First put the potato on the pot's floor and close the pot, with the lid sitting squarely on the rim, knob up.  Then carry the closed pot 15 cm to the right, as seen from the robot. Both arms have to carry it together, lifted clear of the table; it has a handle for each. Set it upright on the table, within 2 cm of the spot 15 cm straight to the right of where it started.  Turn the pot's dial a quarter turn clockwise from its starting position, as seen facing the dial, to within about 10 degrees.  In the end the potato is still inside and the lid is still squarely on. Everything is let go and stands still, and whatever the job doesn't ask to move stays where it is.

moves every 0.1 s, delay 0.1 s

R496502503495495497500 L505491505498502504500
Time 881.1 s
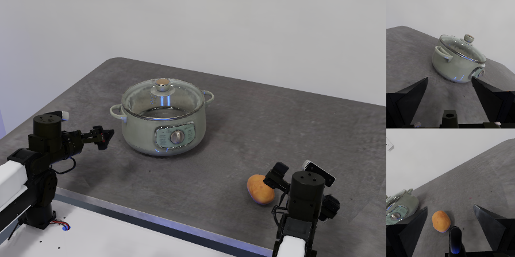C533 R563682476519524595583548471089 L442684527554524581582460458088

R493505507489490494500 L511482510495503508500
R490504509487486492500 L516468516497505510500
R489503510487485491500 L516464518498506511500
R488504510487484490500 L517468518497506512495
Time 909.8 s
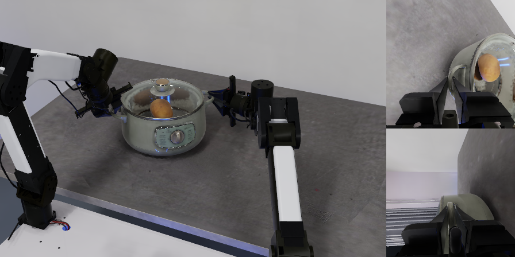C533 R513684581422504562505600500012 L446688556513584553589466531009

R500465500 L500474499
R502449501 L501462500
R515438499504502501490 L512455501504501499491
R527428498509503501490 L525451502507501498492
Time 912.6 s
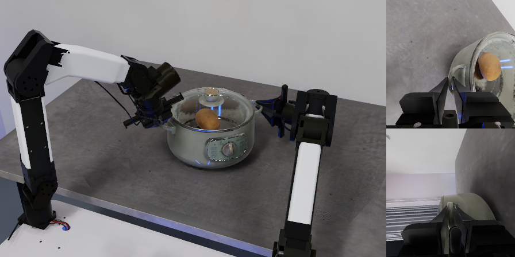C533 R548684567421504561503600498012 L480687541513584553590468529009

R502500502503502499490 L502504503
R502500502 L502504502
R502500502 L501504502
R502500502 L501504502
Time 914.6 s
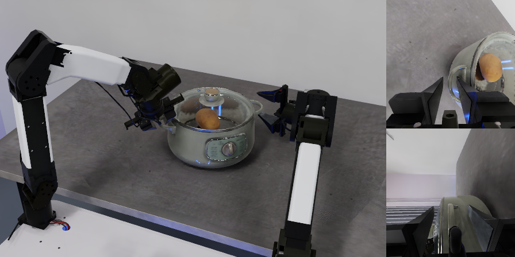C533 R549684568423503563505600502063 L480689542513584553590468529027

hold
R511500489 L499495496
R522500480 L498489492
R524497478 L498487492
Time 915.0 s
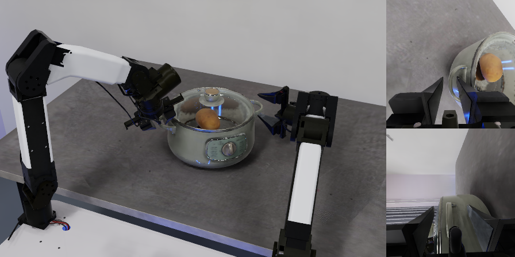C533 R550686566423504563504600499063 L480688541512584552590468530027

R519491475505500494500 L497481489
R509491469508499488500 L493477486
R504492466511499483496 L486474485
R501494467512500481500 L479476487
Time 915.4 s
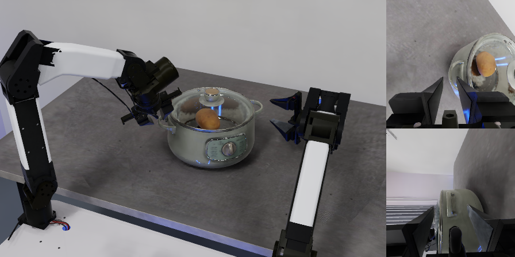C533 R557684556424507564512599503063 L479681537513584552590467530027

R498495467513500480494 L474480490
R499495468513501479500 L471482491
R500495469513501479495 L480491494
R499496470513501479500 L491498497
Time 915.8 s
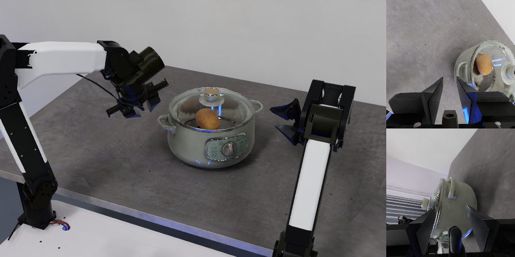C533 R557682543427516566535592516057 L470673534513584553589466531027

R496497472513501480494 L498502499
R494498473512501480500 L499501499
R492498475512501479495
R490499476513501479500
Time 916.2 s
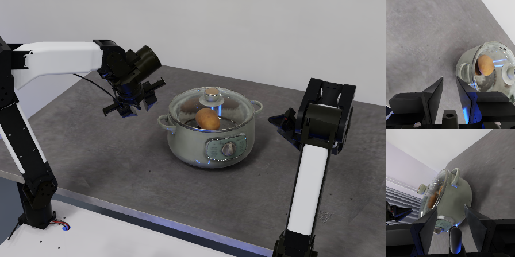C533 R555682532433524570557578527050 L469673533513584553589467531027

R487500477513501480495
R485501478513501480500
R483500480513501479494
R481501481513501479500
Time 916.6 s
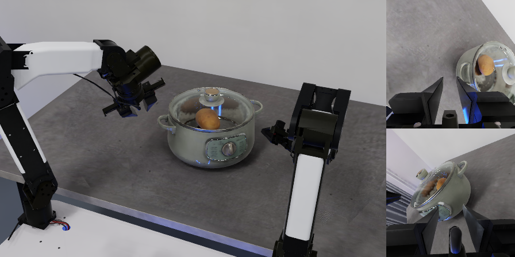C533 R550683523441530575574558535045 L469673533512584553589467531027

R479502482513501480495
R477503483513501480500
R478503486513501481495
R481502489511501484500
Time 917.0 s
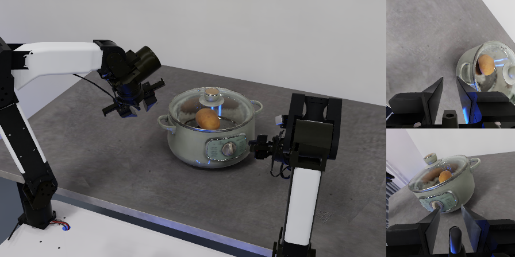C533 R541686516450533580585533540039 L469673533512584553590468530027

R485500492509502487500
R491498496507501492500
R493498497506501493500
R492499496505501494500
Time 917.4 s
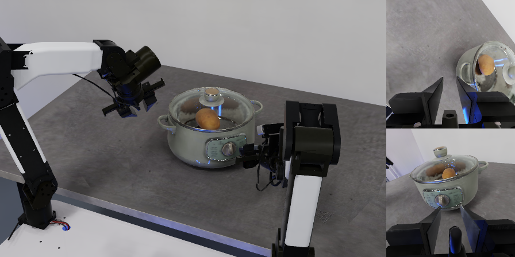C533 R536687513456533583590516541037 L469673533512584553590468530027

R491499495505500494500
R493498496505500495500
R493497496504500495500
R493498496504500495500
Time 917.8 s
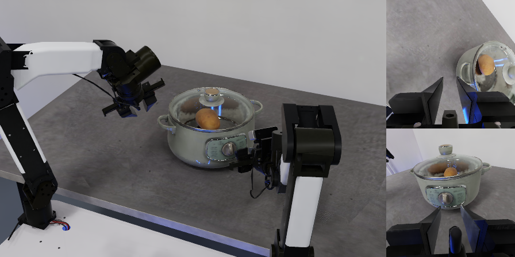C533 R533688512458533585591508541037 L469673533512584553590468530027

R493498496504500495500
R495498497503500497500
R497497499
R499496500
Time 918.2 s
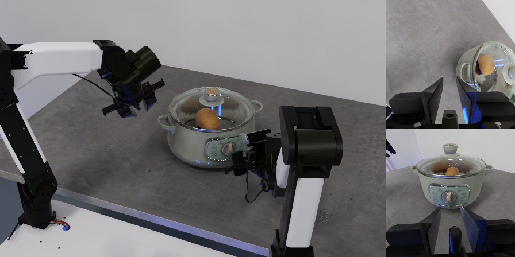C533 R531689511460533586591503541037 L469673533512584553590468530027

R499497499
R499497499
R499497499
R499497499
R499497499
R499497499
R499498499
R499498499
hold
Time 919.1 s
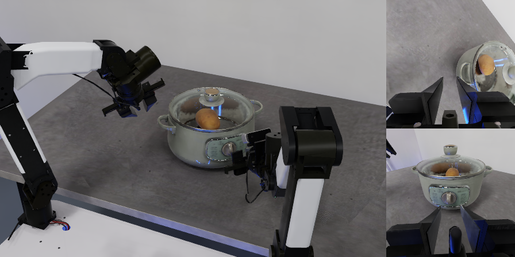C533 R531688511460532586591502541037 L469673533512584553590468530027

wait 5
R495505505505504501494
R492508509509507502494
R495504509508507502500
R499496511507505502500
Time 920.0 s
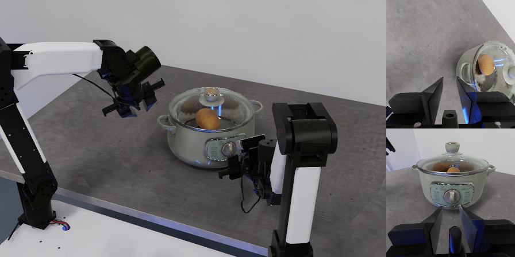C533 R528691512463528589592501538031 L469673533512584553590468530027

R498499511504503502500
R498502510502503502500
R498501509502503501500
R498502508502502501500
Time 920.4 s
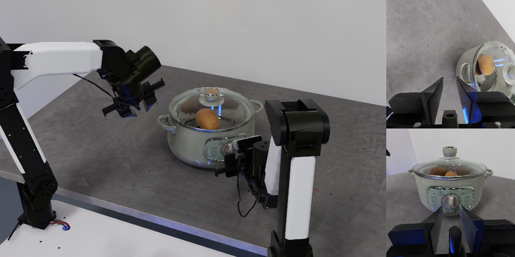C533 R527691516466522591594500535031 L469673533512584553590468530027

R498502507
R498502507501502501500
R499502506
R500502503501502501469
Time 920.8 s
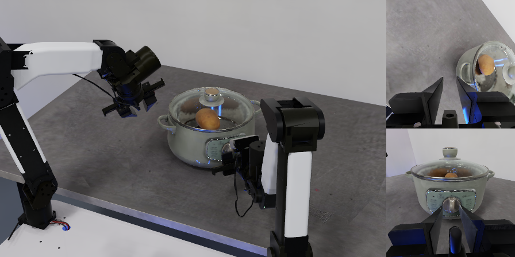C533 R526692518467520592594500534031 L469673533512584553590468530027

R501501501500501501469
R499500500500500501483
R500501500500500500486
R500501500500500500486
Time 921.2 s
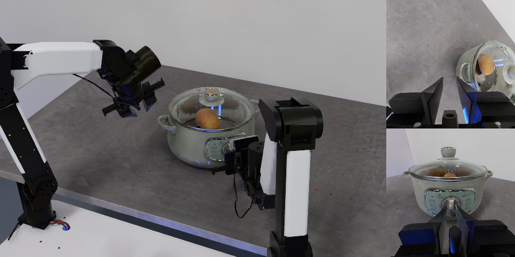C533 R526692519468520593595500532016 L469673533512584553590468530027

R500501500500500500486
hold
hold
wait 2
R500501500494503514490
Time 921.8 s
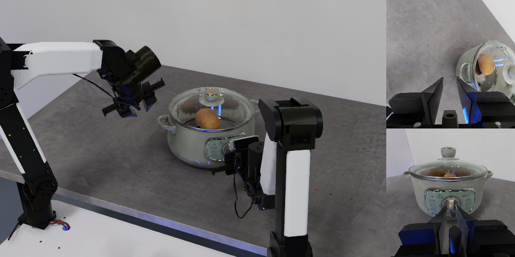C533 R526692519468519593595500532016 L469673533512584553590468530027

R500501500489505528490
R500501500484509544490
R500501500481511552490
R501501500479512557490
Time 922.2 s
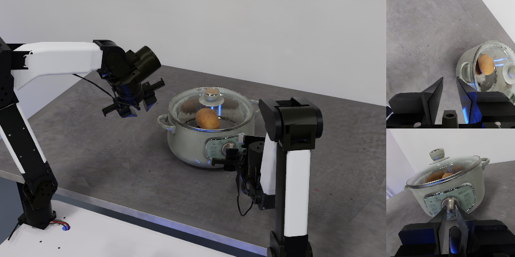C533 R526692519468519593590537524016 L469673533512584553590468530027

R501501500479512558490
R501501501479512556490
R502501501480511553490
R502501500483510544490
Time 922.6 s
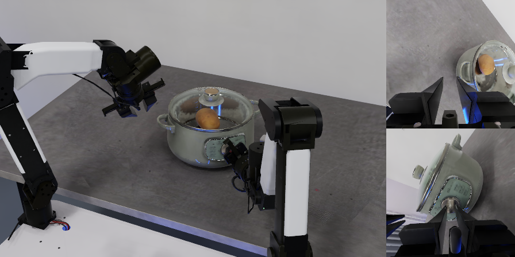C533 R525692519467519592545589498016 L469673533512584553590468530027

R502501500486509537490
R502501501491506522490
R502501501496503510490
R502502500499501502490
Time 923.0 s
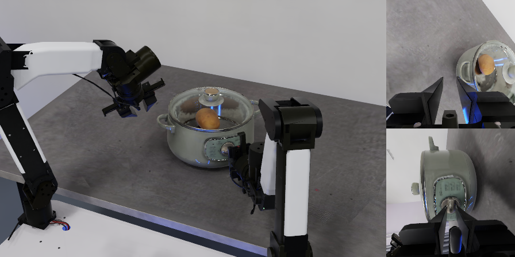C533 R526692519467519592507598482015 L469673533512584553590468530027

R502501500
R502501501
R503501501
R503501501
R503501501
R503501501
R502501501
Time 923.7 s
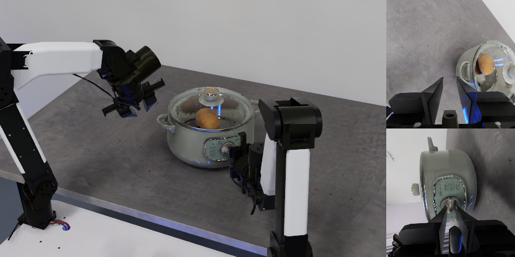C533 R526692519467519592506598482015 L469673533512584553590468530027

R502501500
R502501500
R502501501
R502501501499501500518
R502501500499501500518
R502502500499501500515
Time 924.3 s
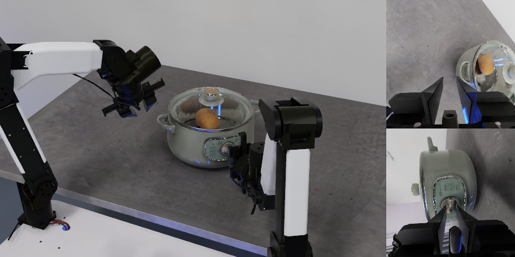C533 R526692519467519592506598482023 L469673533512584553590468530027

hold
hold
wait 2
R503497492
R505496486
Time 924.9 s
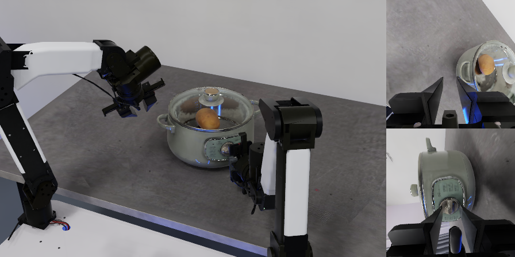C533 R526692518467520592506598481032 L469673533512584553590468530027

R504496488
R504496490
R503496491
R502496491
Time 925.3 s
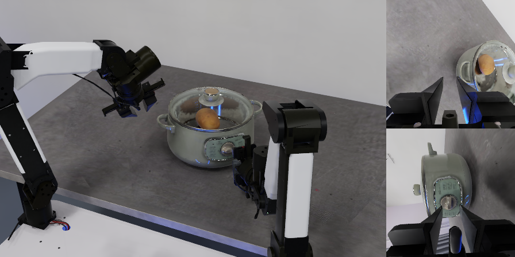C533 R528691514468520593506598481032 L469673533512584553590468530027

R501497492
R501497492
R501497492
R501497492
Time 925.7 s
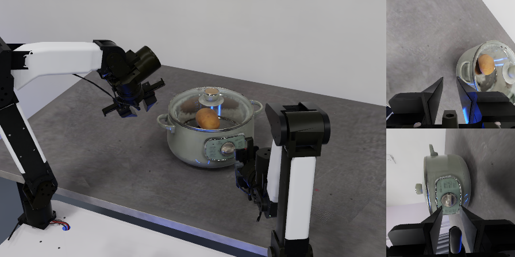C533 R529691511468520593505598481032 L469673533512584553590468530027

R501498495
R500499498
hold
hold
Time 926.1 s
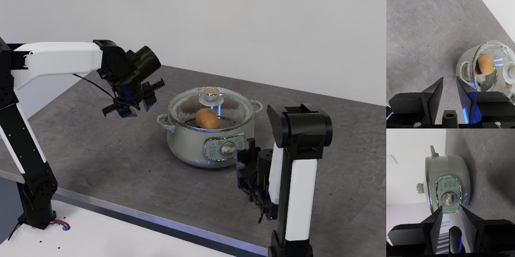C533 R530690509468520593505598481032 L469673533512584553590468530027

hold
hold
hold
hold
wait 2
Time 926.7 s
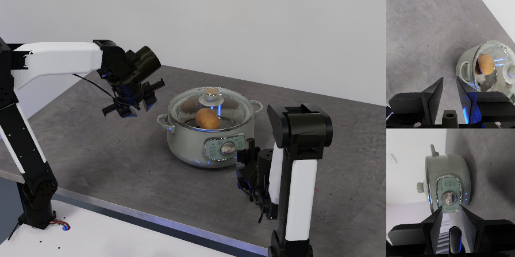C533 R530690509468520593506598481032 L469673533512584553590468530027

hold
hold
hold
hold
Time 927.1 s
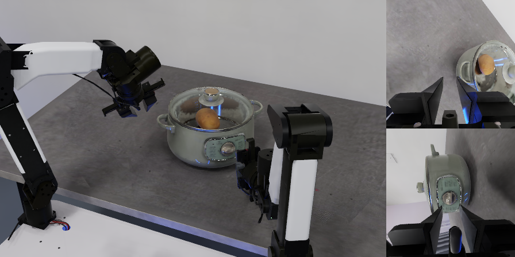C533 R530690509468520593506598481032 L469673533512584553590468530027

hold
hold
hold
hold
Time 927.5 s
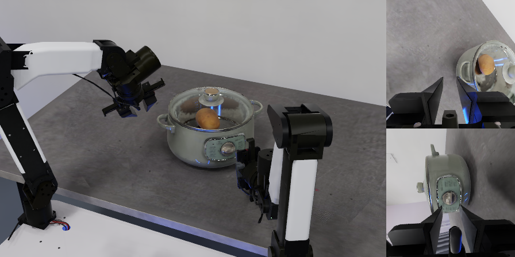C533 R530690509468520593506598481032 L469673533512584553590468530027

done
